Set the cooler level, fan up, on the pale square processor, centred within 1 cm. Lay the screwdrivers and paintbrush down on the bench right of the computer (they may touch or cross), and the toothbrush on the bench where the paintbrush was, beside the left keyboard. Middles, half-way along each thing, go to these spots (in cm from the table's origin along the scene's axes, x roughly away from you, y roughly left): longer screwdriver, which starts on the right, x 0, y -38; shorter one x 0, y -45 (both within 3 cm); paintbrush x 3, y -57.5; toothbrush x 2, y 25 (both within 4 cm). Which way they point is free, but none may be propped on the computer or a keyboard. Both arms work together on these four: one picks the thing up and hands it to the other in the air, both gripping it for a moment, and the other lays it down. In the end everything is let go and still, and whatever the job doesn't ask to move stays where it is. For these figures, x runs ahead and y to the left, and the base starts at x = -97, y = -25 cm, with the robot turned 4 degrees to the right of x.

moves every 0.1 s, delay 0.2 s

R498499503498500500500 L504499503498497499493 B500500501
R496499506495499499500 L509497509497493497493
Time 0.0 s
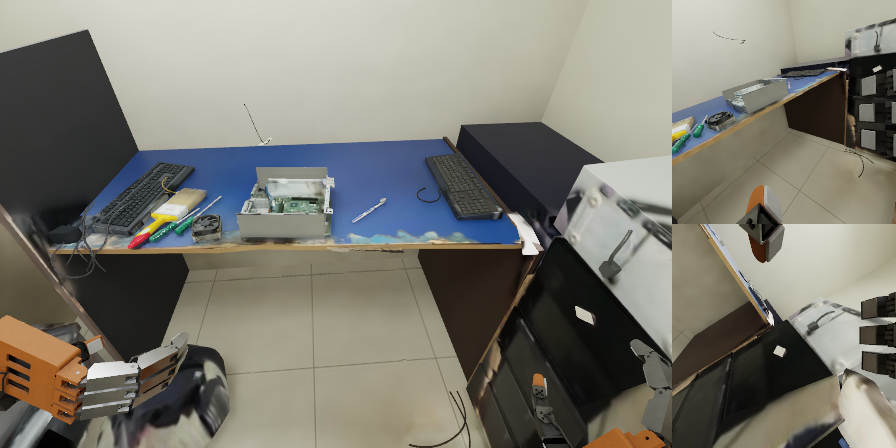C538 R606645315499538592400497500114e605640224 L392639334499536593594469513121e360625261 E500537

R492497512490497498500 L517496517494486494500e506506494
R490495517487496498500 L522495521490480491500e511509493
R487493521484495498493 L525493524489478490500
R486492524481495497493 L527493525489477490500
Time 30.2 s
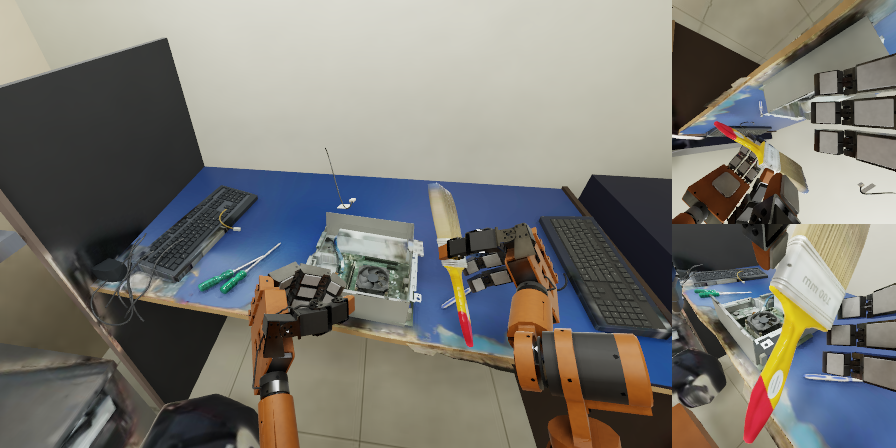C538 R568620371423557529439421493069e581638256 L503618343597521514475569568053e419638243 E500537

R552525520486511478500
R552524520486511478500
R552523521486511478500 Le497499509
R553523521486512478500 Le497499510
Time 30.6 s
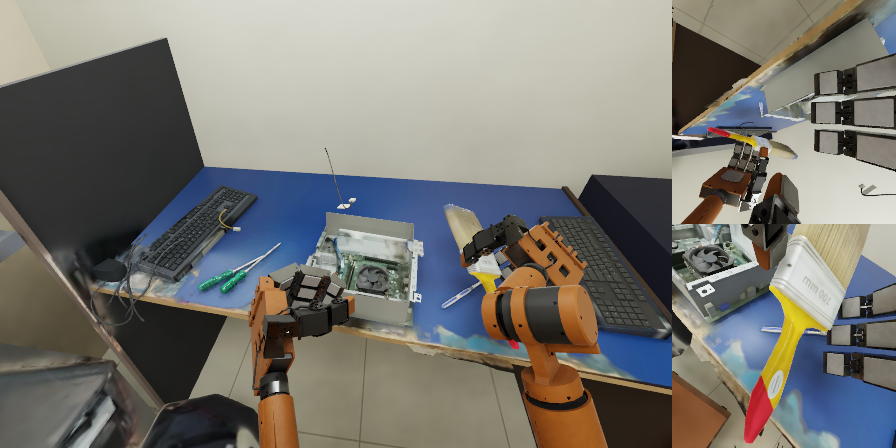C538 R585632377446582522419443515069e584636268 L503618343597521514475569568053e418638244 E500537

R554523521487512478500
R553521520487512478500
R553519519488511479500
R542510515492509484500
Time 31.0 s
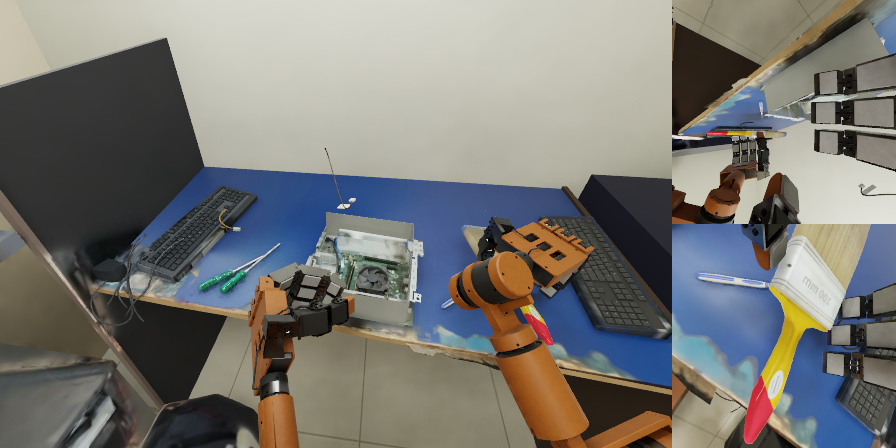C538 R604646385478597505410477536069e587631280 L503618343597521514475569568053e418638246 E500537

R532502510496507489500
R521495506500505495500
R513491503502504498500 Le498499506
R510490502503503499500 Le498499506
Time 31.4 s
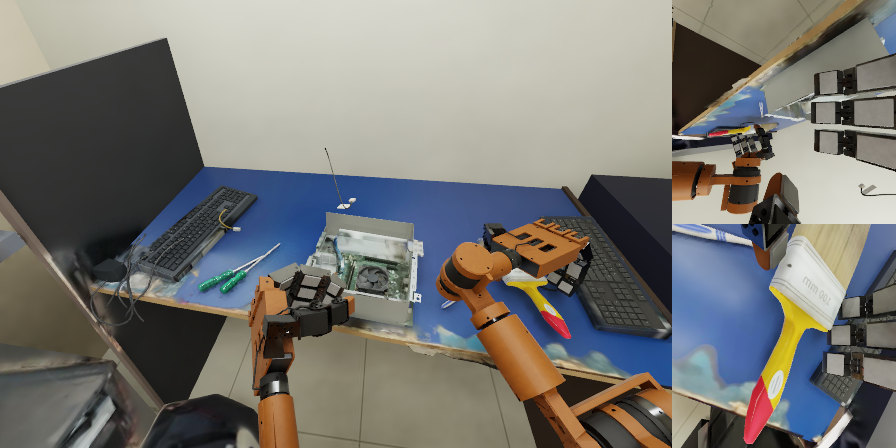C538 R614652389494600495410497543069e587626287 L503618343597521514475569568053e417638246 E500537

R510489502503503499500
R511490501503504499500
R511490501503504500500
R507493501
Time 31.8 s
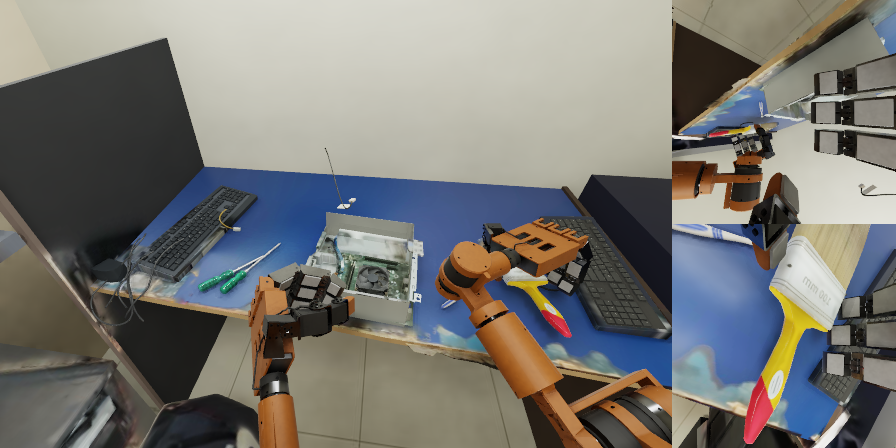C538 R615651389494600496410497544069e588626288 L503618343597521514475569568053e417638247 E500537

R504496500
R502497500
hold
hold
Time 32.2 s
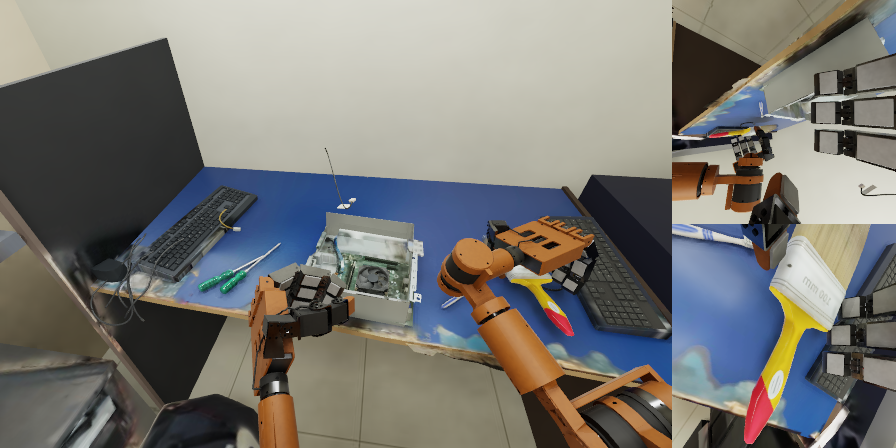C538 R616650389494600497411496546069e588625289 L503618343597521514475569568053e417638247 E500537

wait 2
R500507499502499500500
R501514498504499500500
R501521497503500500500
R502526497503500500500
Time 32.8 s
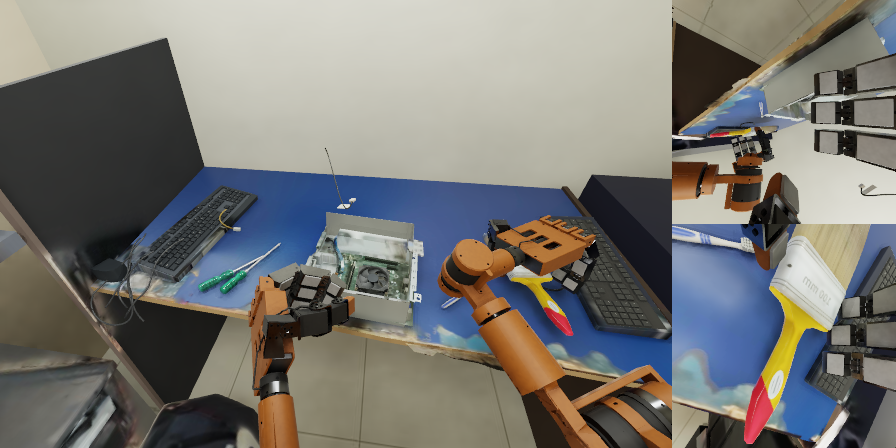C538 R617653390494600502411494545069e589626287 L503618343597521514475569568053e417638247 E500537

R501520498
R500514499
R500506500500500500513
R500501500500500500513
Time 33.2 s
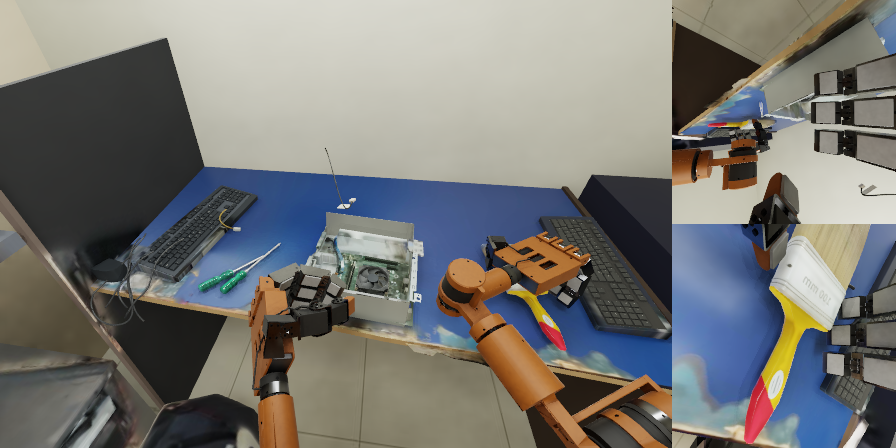C538 R618661388494600503411493545073e589628285 L503618343597521514475569568053e417638247 E500537

R500498500500500500523
R500497500500500500520
R500485500500500500507
R500474500
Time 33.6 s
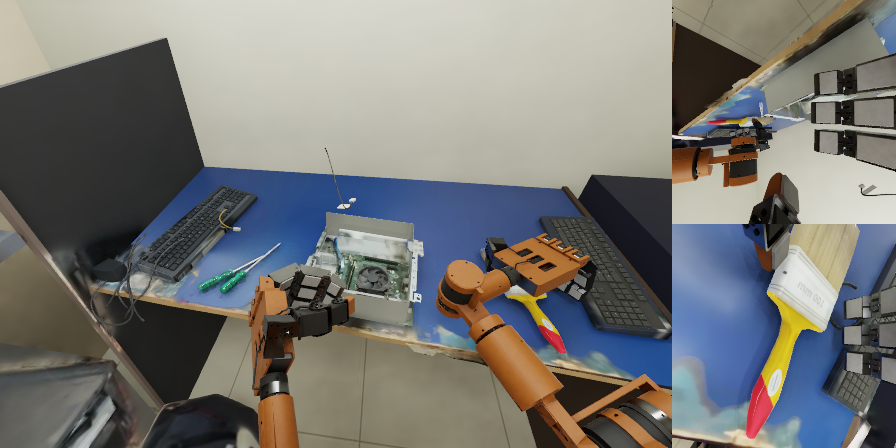C538 R617660389494600504411493545101e589628285 L503618343597521514475569568053e417638247 E500537

R499470501500497499500
R498471502500493499500
R496483504500484499490
R494495504499476499490
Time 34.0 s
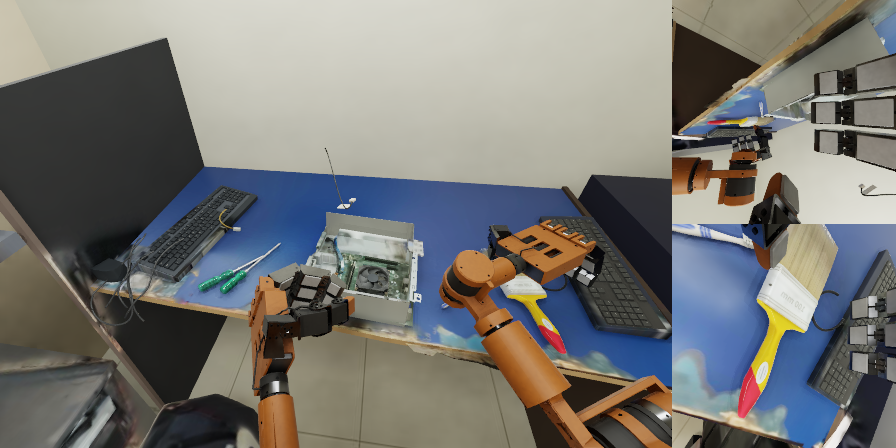C538 R616648390495600504409494540101e594630283 L503618343597521514475569568053e417638247 E500537

R492502504499472499494
R492503504499471499491
R492503504499471498494
R493502505499471498491
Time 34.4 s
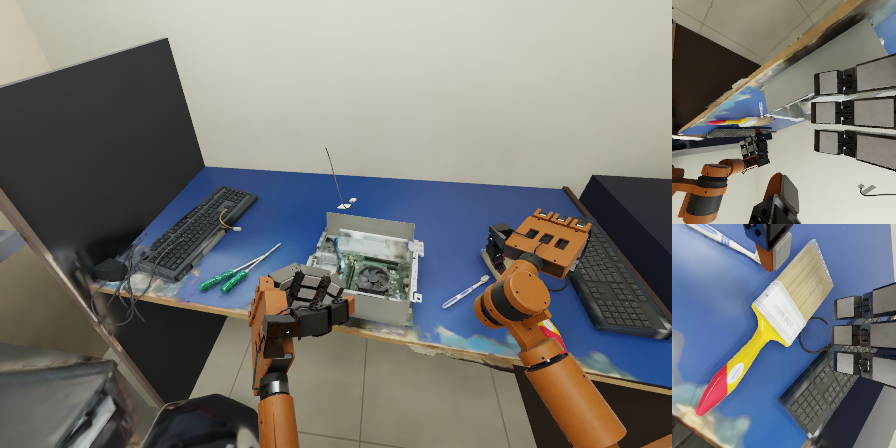C538 R613647392496600501400496503084e609635272 L503618343597521514475569568053e417638247 E500537

R493503505499471498495
R494502505499472498491
R493502504498472498495
R493501504499471499491
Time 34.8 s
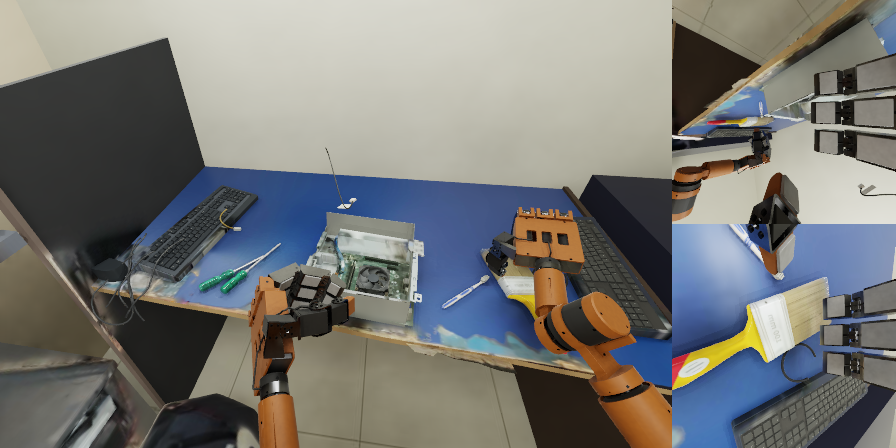C538 R609649394499600498409498458062e634631262 L503618343597521514475569568053e417638247 E500537

R492502502499471499495
R492504499499472498491
R490505495499472498496
R489505493499471498493
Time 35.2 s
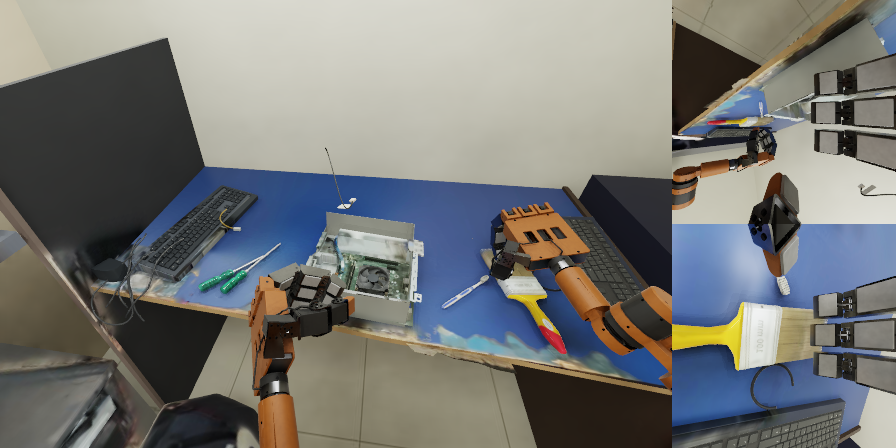C538 R604650394503600497435500424047e654618263 L503618343597521514475569568053e417638247 E500537

R489505493499471498496
R489504494500472498495
R489504494500472498491e496490524
R488505494500471498488e484500529
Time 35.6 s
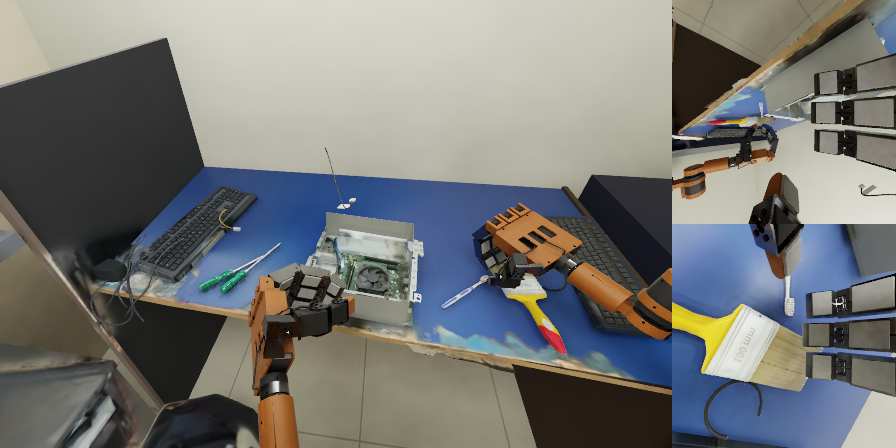C538 R600653392506600497467499406041e663607269 L503618343597521514475569568053e417638247 E500537

R490507495500478497500
R491504496500484498500
R495501498500492500500
R498499500e494505502
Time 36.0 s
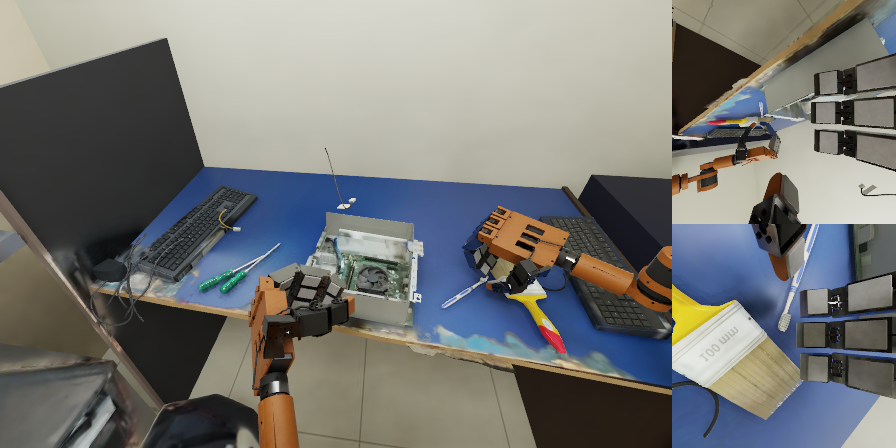C538 R596655390509600499500499400029e659605278 L502618343597521514475569568053e417638247 E500537

Re497505499
hold
hold
hold
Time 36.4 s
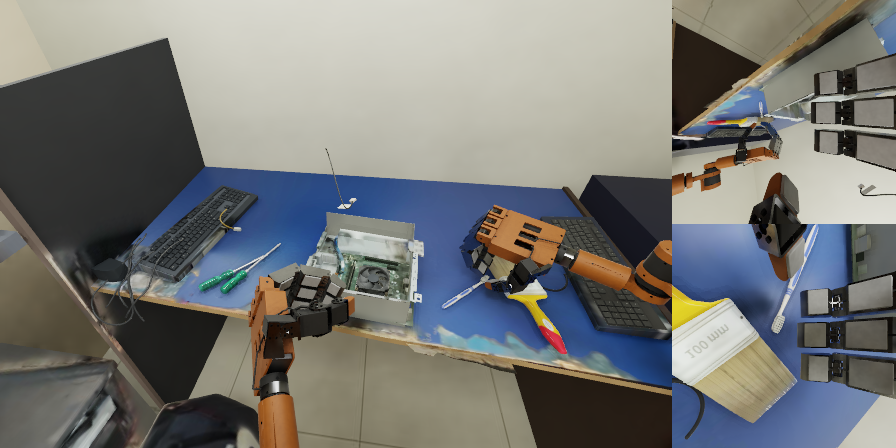C538 R595654390508600500501500400028e657605280 L503618343597521514475569568053e417638247 E500537

hold
hold
R494506501
R488513503500501499500
R483521503
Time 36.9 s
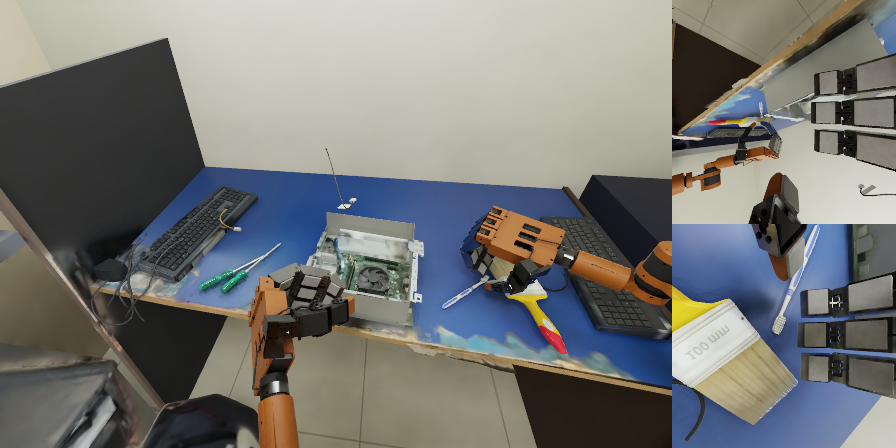C538 R595655390508600500501499400028e656607280 L503618343597521514475569568053e417638247 E500537

R483525503500501499500e478521502
R488523501e479520500
R496519500
R499511499
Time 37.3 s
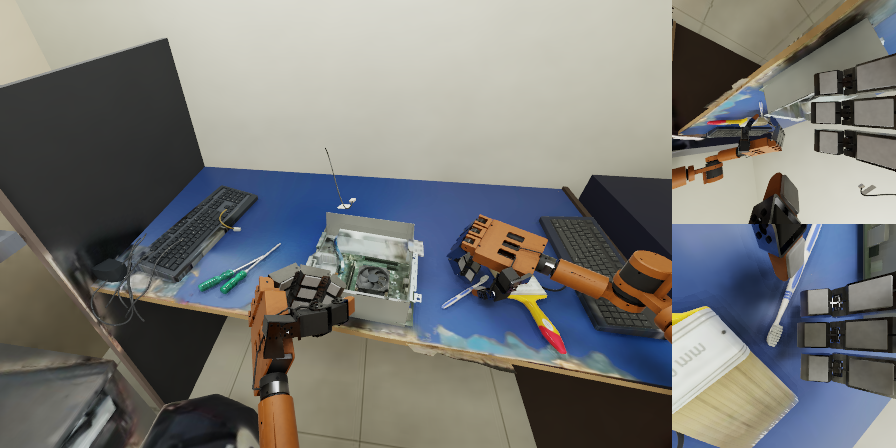C538 R588665391510600499500499400028e651611282 L503618343597521514475569568053e417638247 E500537

R499505500
R500502500
hold
hold
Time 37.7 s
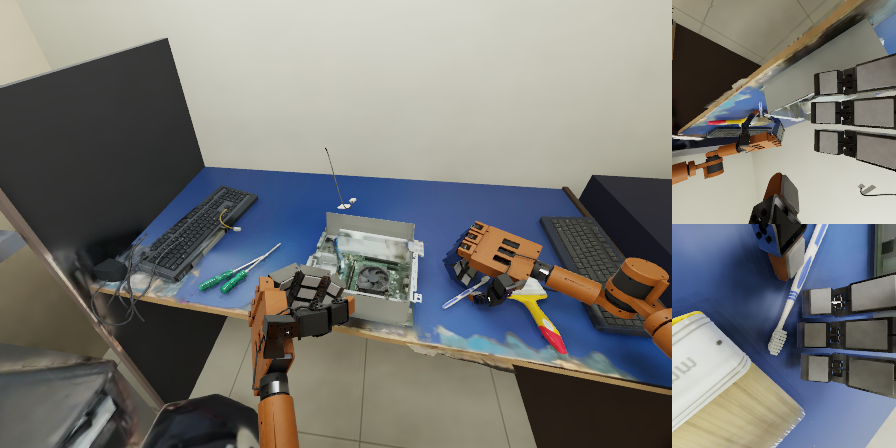C538 R589667392509600499499499400028e648614282 L503618343597521514475569568053e417638247 E500537

hold
R500502500
R500505500
R500504500500500500492
R500502500500500500492
R500502500
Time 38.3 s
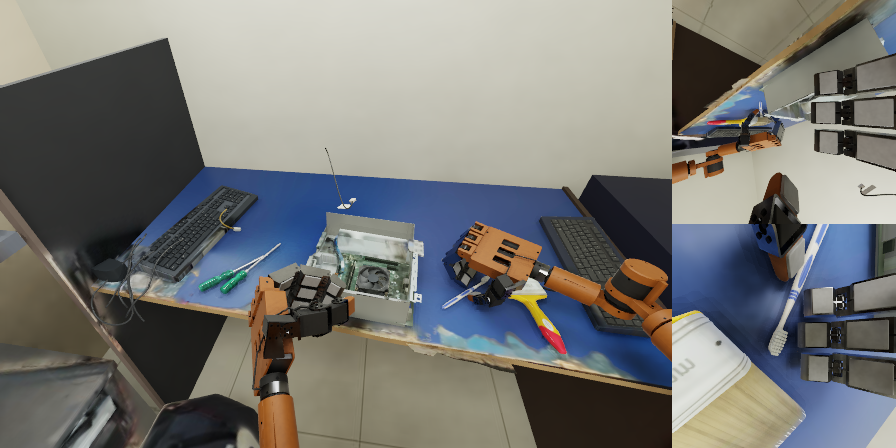C538 R588668391509600499499499400019e647614282 L503618343597521514475569568053e417638247 E500537

R500502500
R500501500500500500493
R501501500500500499492
hold
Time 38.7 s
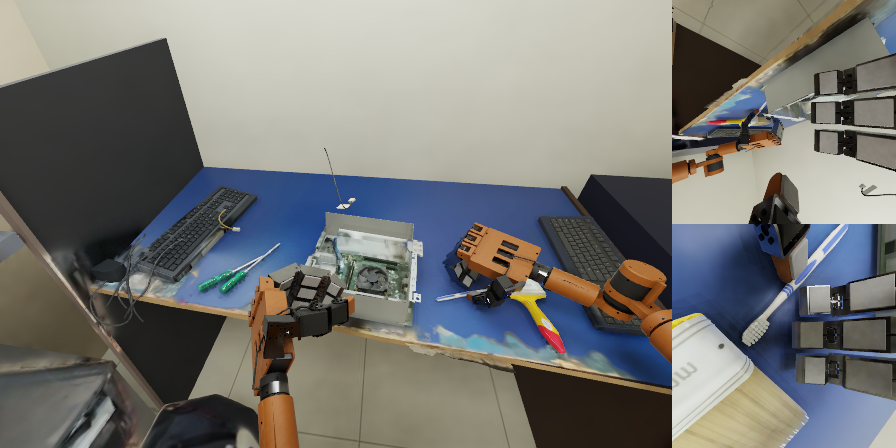C538 R588669391508600499500499400011e647614282 L503618343597521514475569568053e417638247 E500537

hold
hold
hold
hold
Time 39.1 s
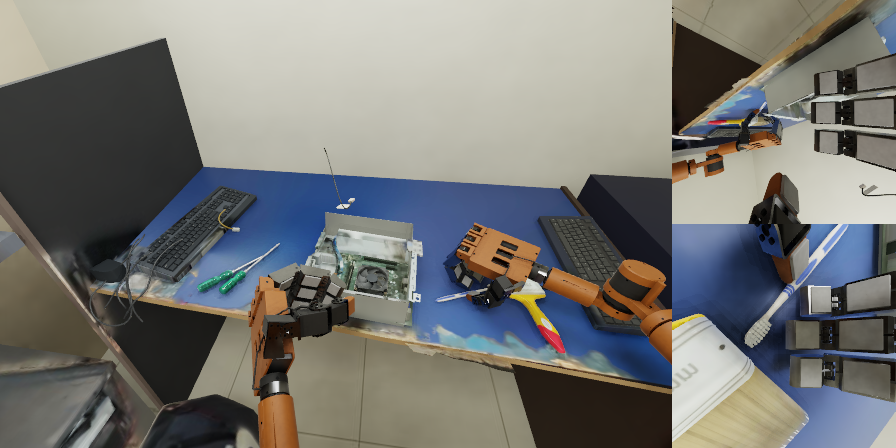C538 R588669391509600499500499400012e647614282 L503618343597521514475569568053e417638247 E500537

hold
R500498501
R500496500
R501491500e501501496
R501485500e503500495
R501480501
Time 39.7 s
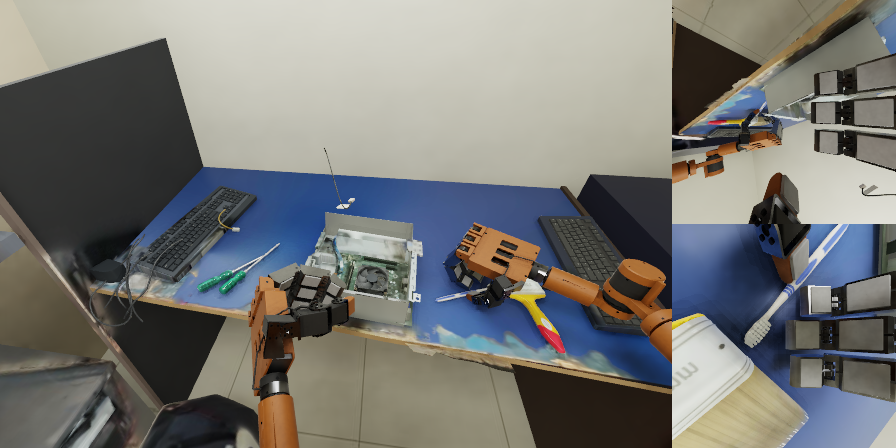C538 R588667391510599499500499400012e648613282 L503618343597521514475569568053e417638247 E500537

R501477501
R501482501
R501488501
R501494500
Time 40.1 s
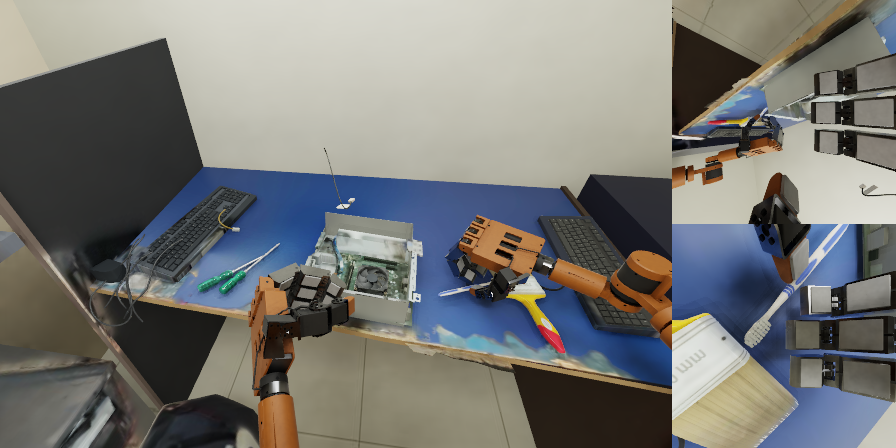C538 R588660391510600499500499400012e650613280 L503618343597521514475569568053e417638247 E500537

R501498500
hold
hold
hold
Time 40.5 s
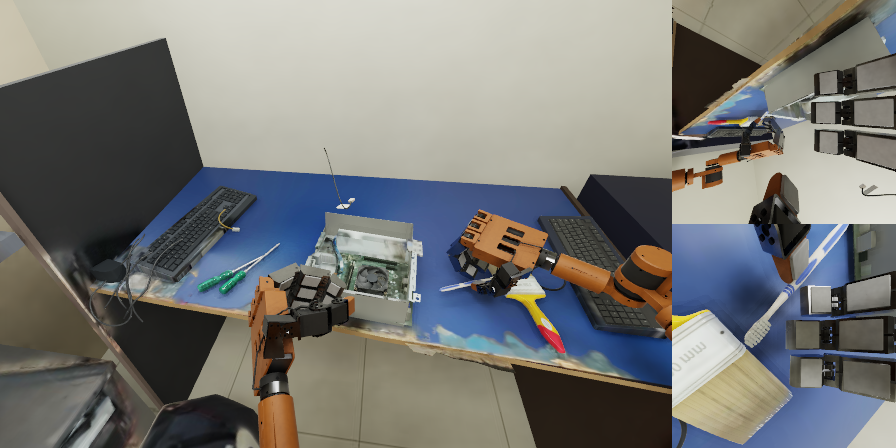C538 R588658391510599499500499400012e651612279 L503618343597521514475569568053e416638249 E500537

R495492498500502504500 L505493502500504500500
R491484496499504508500 L510486504501508499500
R483468493498508515500 L519471507503516497486
R477456491497512521500 L526461510505523497486
R473449489496513524500 L525462509505522497505
R473449488496513524500 L521468508504519498500e490494524
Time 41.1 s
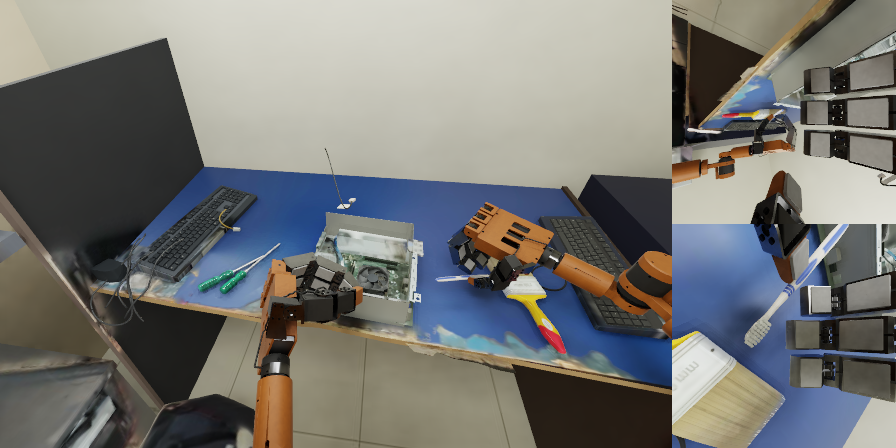C538 R580643388485599496487494401012e653615272 L511606346598519489496566575039e412637256 E500537

R472448488496513525500 L513481505502511499500e497497510
R471449487495513525500 L505491503500504499500
R469453484495513525500 L501497501
R469458483496513525500e449541468
